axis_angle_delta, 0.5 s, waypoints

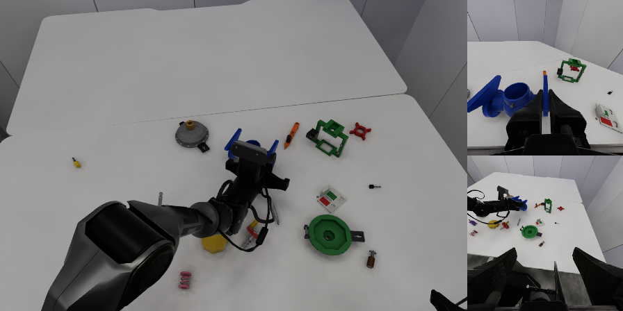R 102 -295 224, 82 11 -57, 16 -99 4, 100. L 461 -86 74, 78 -55 -29, -55 -83 10, 8. Camera 14 44 688, 60 -6 -80, -10 -99 0

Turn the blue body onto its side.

left position: 2.6 0.5 3.9; rotation: -0.93 0.28 0.23 25.0; gripper: 0.0
